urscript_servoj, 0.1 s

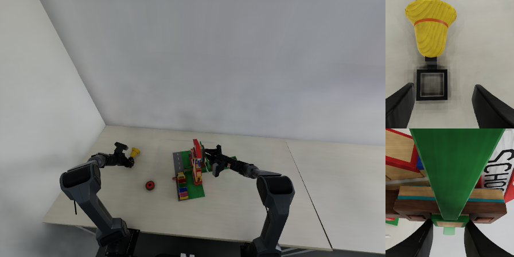R joints 8 115 -55 -65 -61 -48, 418 -62 179, 48 85 -19, 25 7 96, 30. L joints 30 109 -56 -53 32 86, 381 412 73, 50 -16 -85, -27 -96 2, 58. Camera -93 -7 906, 69 4 -72, 10 -99 3
servoj([0.1355, 2.0044, -0.9609, -1.1427, -1.0683, -0.8313]) # right
rq_move(178) # right
servoj([0.5307, 1.8988, -0.9773, -0.9243, 0.5613, 1.4938]) # left
rq_move(107) # left

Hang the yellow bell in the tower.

servoj([0.1312, 2.0054, -0.9598, -1.1390, -1.0675, -0.8328]) # right
rq_move(205) # right
servoj([0.5500, 1.9115, -0.9716, -0.9123, 0.5296, 1.4835]) # left
rq_move(106) # left
